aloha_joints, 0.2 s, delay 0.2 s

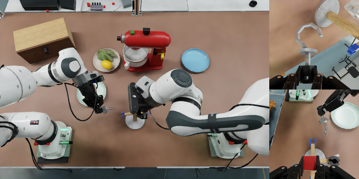R joints 72 -12 8 -140 20 151 -31, 84 26 291, -5 43 -90, 100 10 -1, 27. L joints 1 -20 -40 -158 -55 100 15, 102 225 188, -68 -35 -65, -9 -84 54, 29. Camera -106 22 1058, 36 1 -93, 0 -100 -1
[0.011, -0.348, -0.701, -2.756, -0.961, 1.746, 0.260, 0.33, 1.249, -0.211, 0.141, -2.445, 0.345, 2.636, -0.536, 0.31]

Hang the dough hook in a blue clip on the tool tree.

[0.010, -0.315, -0.717, -2.738, -1.104, 1.636, -0.221, 0.00, 1.246, -0.205, 0.142, -2.448, 0.338, 2.637, -0.535, 0.00]
